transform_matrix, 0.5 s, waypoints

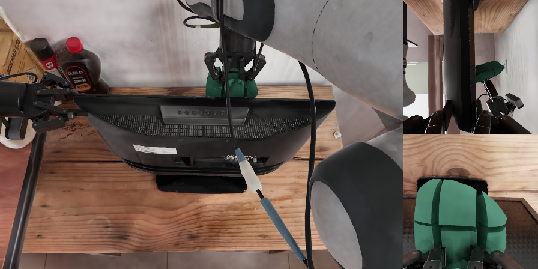R 515 -96 336, -36 4 -93, -4 -100 -2, 30. L 450 233 380, 1 -98 -21, 100 1 3, 37. Camera 120 -20 975, 40 0 -92, -1 -100 0
right matrix: 0.931 -0.038 -0.362 0.515 -0.027 -0.999 0.036 -0.096 -0.363 -0.024 -0.931 0.336; gripper: 0.030
left matrix: 0.026 1.000 0.011 0.450 0.205 0.005 -0.979 0.233 -0.978 0.028 -0.205 0.380; gripper: 0.037

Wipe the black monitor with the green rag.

right matrix: 0.931 -0.041 -0.362 0.518 -0.016 -0.997 0.071 0.023 -0.364 -0.061 -0.929 0.336; gripper: 0.000
left matrix: 0.024 1.000 0.012 0.450 0.207 0.007 -0.978 0.233 -0.978 0.026 -0.206 0.380; gripper: 0.000
